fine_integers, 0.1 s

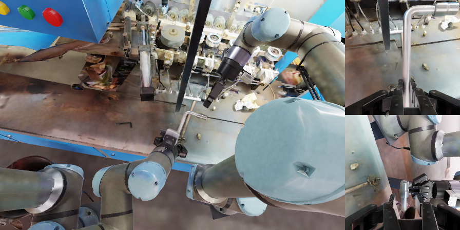R 332 -239 271, -54 55 -64, -50 40 77, 40. L 241 -108 151, 48 -42 -77, -58 -81 9, 15. Camera 70 1 768, 42 -18 -89, -19 -98 10
33231,-23888,27149,10736,-23755,-11460,3984,24105,-10773,15127,25998,-7855,8908,1480

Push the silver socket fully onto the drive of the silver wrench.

33204,-25324,28843,11710,-23516,-11621,4015,25529,-11417,17978,25846,-11699,9935,24
